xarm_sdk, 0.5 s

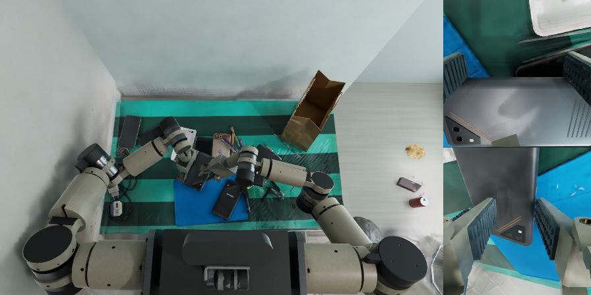R 312 78 52, -9 51 -86, -40 -81 -44, 34. L 350 150 27, 1 4 -100, 92 -40 -1, 76. Camera 72 13 1226, 30 0 -95, 2 -100 1
right.set_servo_cartesian([311.8, 77.7, 51.6, -153.0, 16.1, -18.3])
right.set_gripper_position(382)
left.set_servo_cartesian([349.9, 149.7, 26.6, -179.7, -2.1, 66.5])
left.set_gripper_position(850)

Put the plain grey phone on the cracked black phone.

right.set_servo_cartesian([338.4, 72.8, 51.9, -150.9, 11.8, -13.0])
right.set_gripper_position(335)
left.set_servo_cartesian([369.6, 147.6, 27.3, -179.9, -1.6, 72.5])
